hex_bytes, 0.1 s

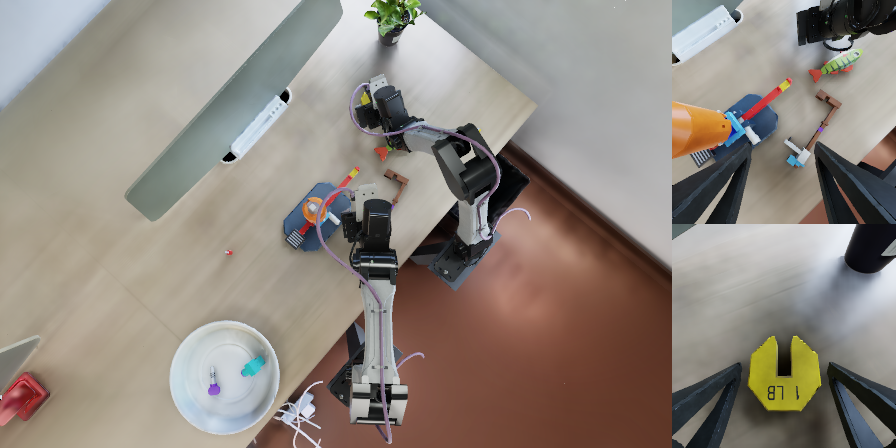R 106 1160 478, -28 71 65, 92 1 39, 87. L 64 994 133, -8 82 57, 99 0 15, 62. Camera 1176, 0 100 10, 100 0 0

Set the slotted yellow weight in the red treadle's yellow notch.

800800800800800800772800800800800800800502
